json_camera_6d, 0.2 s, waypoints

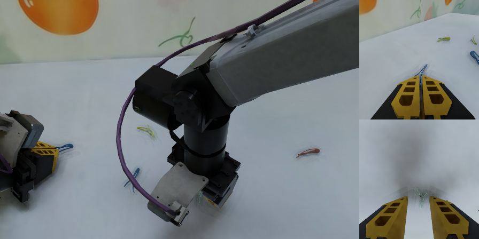R 36 116 570, 1 66 75, -80 -44 40, 36. L -228 60 625, 59 -26 77, 76 49 -42, 1. Camera 530, 0 -65 -76
{"right": {"position": [0.036, 0.116, 0.570], "rotation": [-0.598, 0.604, -0.527, -0.801, -0.443, 0.402], "gripper": 0.036}, "left": {"position": [-0.228, 0.060, 0.625], "rotation": [0.272, -0.830, -0.488, 0.763, 0.495, -0.416], "gripper": 0.001}}

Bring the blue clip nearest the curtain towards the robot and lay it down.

{"right": {"position": [0.031, 0.118, 0.577], "rotation": [-0.619, 0.590, -0.519, -0.786, -0.462, 0.412], "gripper": 0.032}, "left": {"position": [-0.228, 0.061, 0.628], "rotation": [0.268, -0.837, -0.476, 0.762, 0.487, -0.427], "gripper": 0.000}}
